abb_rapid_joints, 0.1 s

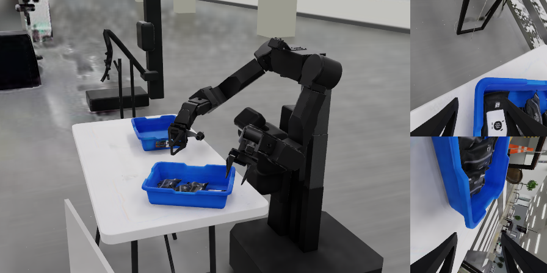R joints -52 15 60 -77 47 35 -5, 577 47 122, 56 67 -49, 24 44 87, 55. L joints 21 2 16 102 -9 47 -74, 450 381 117, 56 42 -72, 81 -44 38, 55. Camera 1047 1677 791, -33 -88 -34, -94 35 0
T_ROB_R: MoveAbsJ [-52.2,14.8,59.8,-76.6,47.5,35.5,-5.5], vmax, fine, tool0;
T_ROB_R: g_MoveTo 54.9;
T_ROB_L: MoveAbsJ [21.0,1.6,16.4,102.5,-9.2,46.9,-74.3], vmax, fine, tool0;
T_ROB_L: g_MoveTo 55.1;

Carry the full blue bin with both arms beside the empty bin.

T_ROB_R: MoveAbsJ [-51.5,11.2,61.4,-69.6,49.4,31.4,-6.5], vmax, fine, tool0;
T_ROB_R: g_MoveTo 55.5;
T_ROB_L: MoveAbsJ [19.9,2.1,16.4,99.7,-6.0,46.9,-69.4], vmax, fine, tool0;
T_ROB_L: g_MoveTo 55.6;
